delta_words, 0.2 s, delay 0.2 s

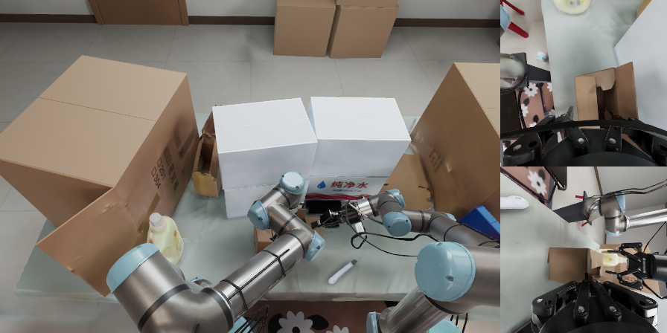R 253 1082 543, -89 44 -11, -43 -90 -6, 2. L 117 1059 507, -4 100 -3, 15 4 99, 70. Camera 1239, 0 80 61, 100 0 0

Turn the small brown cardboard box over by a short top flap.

R right 0 tipaway 0 close 2 L left 25 up 16 away 27 tipnear 10 cw 38 tipleft 11 close 1
